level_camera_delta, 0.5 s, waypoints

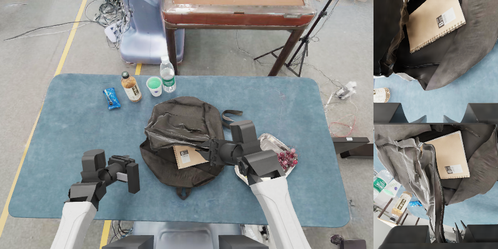R 32 630 186, -49 80 35, -15 32 -94, 10. L -241 762 178, 44 74 51, 1 57 -82, 25. Camera 885, -1 92 39, 100 1 0

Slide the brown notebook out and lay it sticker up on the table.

R503499486501500500490 L585505479516549517499
